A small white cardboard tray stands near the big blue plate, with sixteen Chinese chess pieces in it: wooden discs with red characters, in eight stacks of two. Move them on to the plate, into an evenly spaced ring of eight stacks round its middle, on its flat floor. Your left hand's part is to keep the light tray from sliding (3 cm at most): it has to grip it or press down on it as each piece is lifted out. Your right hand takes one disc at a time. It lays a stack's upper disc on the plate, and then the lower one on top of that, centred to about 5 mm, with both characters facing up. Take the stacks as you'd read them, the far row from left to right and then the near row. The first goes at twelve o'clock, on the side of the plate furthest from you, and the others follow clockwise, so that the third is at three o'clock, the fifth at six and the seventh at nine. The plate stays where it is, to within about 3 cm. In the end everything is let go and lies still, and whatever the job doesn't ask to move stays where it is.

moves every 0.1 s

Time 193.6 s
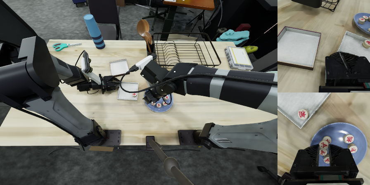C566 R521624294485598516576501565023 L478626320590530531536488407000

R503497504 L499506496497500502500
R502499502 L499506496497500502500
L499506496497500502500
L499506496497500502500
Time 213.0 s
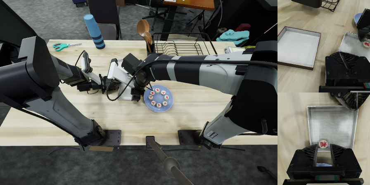C566 R498629300476597502507499600034 L478626320590530531536487407000

R499506497 L499506496497500502500
R500505496 L499506496497500502500
R500503497 L499506496497500502500
R500501497 L499506496497500502500
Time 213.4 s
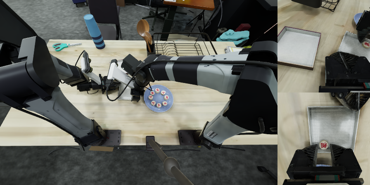C566 R498630300476597501507500600034 L478626320590530531536487407000

R501501498 L499506496497500502500
R501501499 L499506496498500502500
R501501499 L499506496498500502500
R501501499 L499506496497500502500
R502501499 L499506495497500502500
R502501499 L499506496497500502500
R502501499 L499506496497500502500
R501502499 L499506496497500502500
R501502499 L499506496497500502500
L499506496497500502500
L499506496497500502500
L499506496497500502500
L499506496498500502500
R501500500500500500483 L499506496498500502500
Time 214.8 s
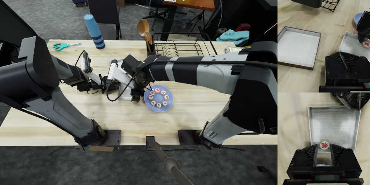C566 R498631299476597501507501600029 L478626320590530531536487407000

R500500500500500500483 L499506496497500502500
R500500500500500500492 L499506496497500502500
R500499500500500500494 L499506496497500502500
R500500500500500500494 L499506496497500502500
R500500500500500500494 L499506496497500502500
R498489502502500502504 L499506496497500502500
R496479503504500504500 L499506496497500502500
R495471505506500506500 L499506496497500502500
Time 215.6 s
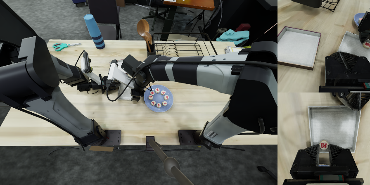C566 R498630299476597501507500600023 L478626320590530531536487407000

R494463506507500508500 L499506496498500502500
R500459507507494509500 L499506496498500502500
R506461507506488508500 L499506496497500502500
R521469505503475504500 L499506495497500502500
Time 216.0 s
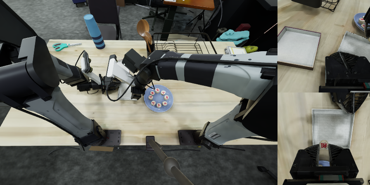C566 R499623299471596502500498600023 L478626320590530531536487407000

R533475507502464502500 L499506496497500502500
R540480510503453502500 L499506496497500502500
R538481512504444504500 L499506496497500502500
R537489511505442504500 L499506496497500502500
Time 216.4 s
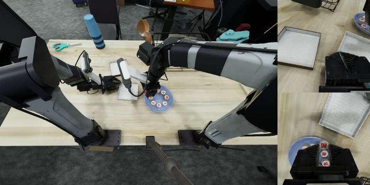C566 R515620299478596485461505592023 L478626320590530531536487407000

R535499512505442503500 L499506496497500502500
R529507510505451502500 L499506496497500502500
R523509511505460502500 L499506496498500502500
R515505511505474502500 L499506496498500502500
